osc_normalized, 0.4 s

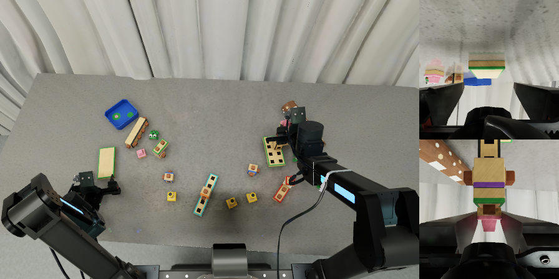R 459 -218 182, 81 6 -58, -8 100 -1, 31. L 330 444 46, 86 10 -50, -12 99 1, 80. Camera 55 30 936, 43 1 -90, -1 -100 -2

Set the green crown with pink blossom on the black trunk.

[0.001, -0.005, -0.076, -0.003, -0.003, -0.047, 1.00, 0.000, 0.000, 0.000, 0.000, 0.000, 0.000, -0.94]
